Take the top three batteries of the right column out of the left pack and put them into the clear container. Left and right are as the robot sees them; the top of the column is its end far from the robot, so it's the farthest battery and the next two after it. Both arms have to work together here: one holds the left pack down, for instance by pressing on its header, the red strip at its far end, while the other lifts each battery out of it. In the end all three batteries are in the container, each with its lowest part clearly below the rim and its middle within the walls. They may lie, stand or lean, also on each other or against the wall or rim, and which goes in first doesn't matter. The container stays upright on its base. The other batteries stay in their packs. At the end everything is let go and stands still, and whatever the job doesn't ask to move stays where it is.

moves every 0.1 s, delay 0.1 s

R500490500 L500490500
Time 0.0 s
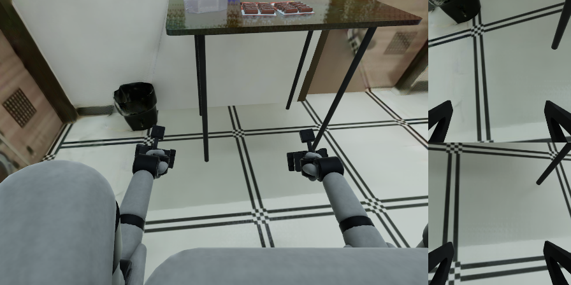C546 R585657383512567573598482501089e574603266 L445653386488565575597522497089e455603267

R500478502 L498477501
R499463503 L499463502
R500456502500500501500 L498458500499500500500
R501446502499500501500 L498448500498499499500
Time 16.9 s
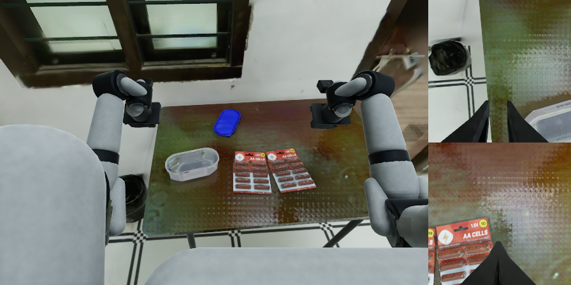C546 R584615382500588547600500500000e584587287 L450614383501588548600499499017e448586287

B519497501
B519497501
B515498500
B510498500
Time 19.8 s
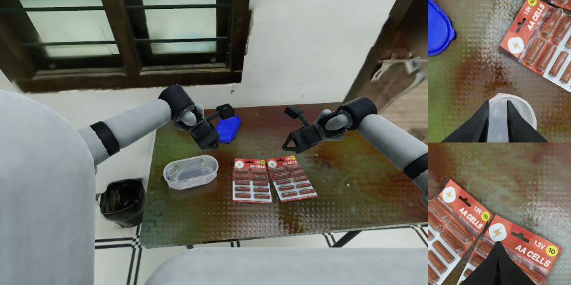C546 R557635372450582528575525561000e601573281 L503627368542589517538500408017e433561295

R491507498500488503500 L531504494500520499500
R490508497499489503500 L530505493499520500500
R488510498499490504500 L533507492499521500500
R483510499500490504500 L536507492500520500500
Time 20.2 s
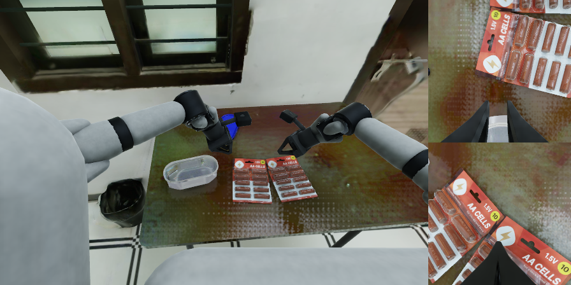C546 R553639372443580519564529571000e600572282 L514630365545589504511499401017e439559299

R487507498500493503500 L526505493500513500500
R490505499500497502500 L522504493499508499500
R493504500 L519505495499506500500
R493506500 L518508494499505500500
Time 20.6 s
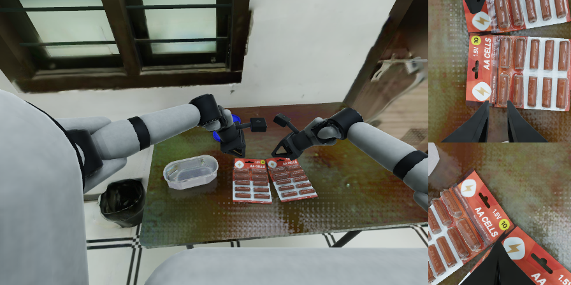C546 R549641371439578516559530575000e598573284 L523633364545590499499499400017e445560302

R494505500499499500500 L520505493500505499500
R495505499 L515503495500504499500
R495504499 L510505495
R496502500 L508505495
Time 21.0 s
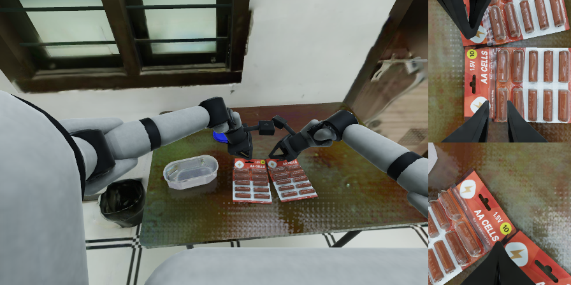C546 R547643371439578515558531575000e597574285 L528634363545589498495500400017e448561303

R497503499 L509504495
R497503499 L508504496
R496503499 L508504497
R496503499 L507505497
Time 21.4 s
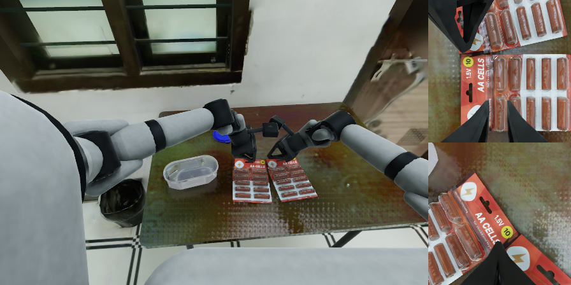C546 R546644372439578515558531575000e596574285 L531635362546589497494499400017e450562303

R498502499 L504504497
L501503498
L500502499
hold
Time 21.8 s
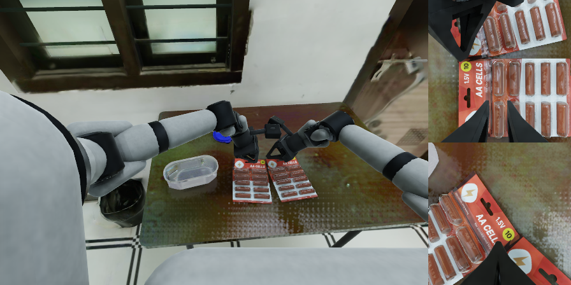C546 R546644371439578515558531576000e596574285 L532635361546589497494499400017e451563303

hold
hold
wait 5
R496504500 L500501500
R492509500 L500503501
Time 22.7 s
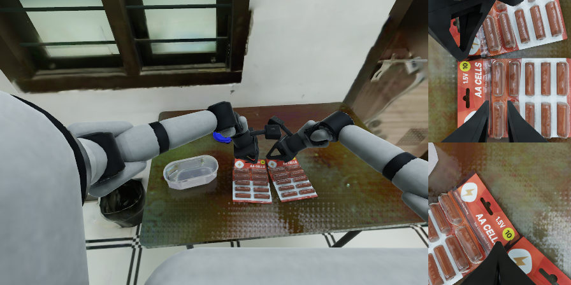C546 R546645372439578515558530576000e595575285 L532636361545589497494499400017e451563303

R490512499500499500500 L501505500
R491511499 L503505500
R495506500 L503503500
R497504501 L503502500
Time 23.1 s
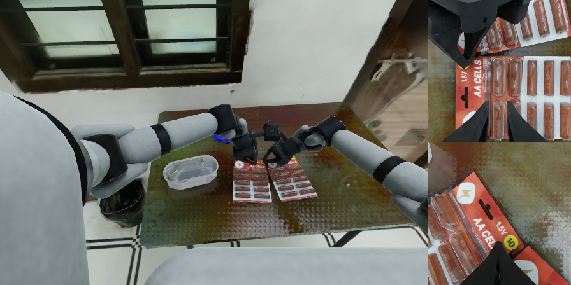C546 R542649371439578515557530576000e592577286 L532639361545589496494499400017e452564303

R498505501 L503502501
R498505500 L503502501
R498506500 L504502500
R499506500 L504502501
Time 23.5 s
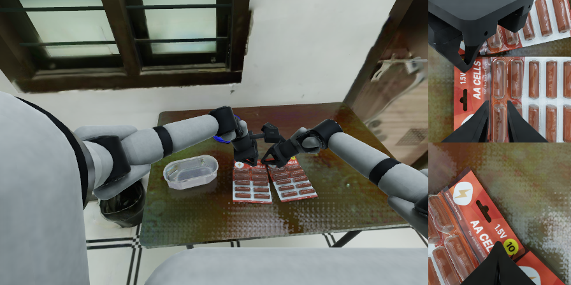C546 R542652372439578515558530576000e591578286 L533640361544590496494499400017e453565303

R499503500 L503501501
R499502499 L503500501
R500503499 L502501501
R500503499 L502500501
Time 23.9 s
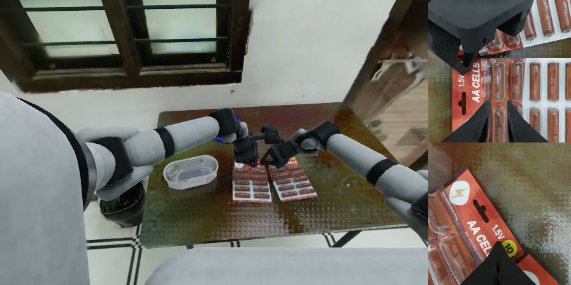C546 R542653372439578515557530576000e591578287 L533642361544590496494499400017e454566303

R500503498 L502499501
R501503497 L502497501
R501503497 L502497501
R501503497 L502497501
R501503497 L502497501
R501503497 L502497501
R501503497 L502497501
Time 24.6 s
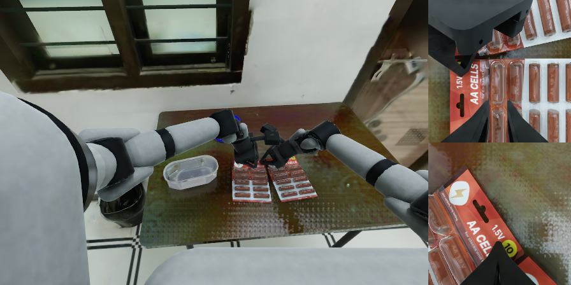C546 R541653372439578516557530576000e590578287 L533642361545589496494499400017e454566303

R501503497 L501497501
R501503497 L501498501
R501503497
R501503497
R501503497
R501503497
R501503497 L503505501500499500500
R501503497 L506511501
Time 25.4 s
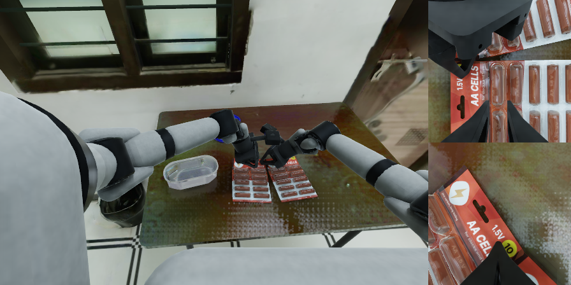C546 R541653372439578516557530576000e590578287 L534643362545589497494499400017e454567303

R501503498 L506509499
R501502498 L506507499
R502502498 L505507501
R501502498 L505508501
